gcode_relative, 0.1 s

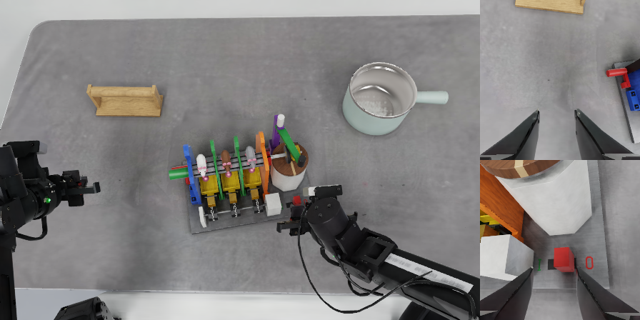R 251 -101 59, 62 33 -71, 19 -94 -27, 33. L 249 331 212, 57 -8 -82, 3 -99 12, 26. Camera -1 2 866, 41 4 -91, 2 -100 -3

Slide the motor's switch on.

T1 G91 G1 X0.0 Y0.0 Z0.0 A0.0 B0.0 C0.0 S32.5
T2 G91 G1 X0.0 Y0.0 Z0.0 A0.1 B-0.1 C0.0 S25.3
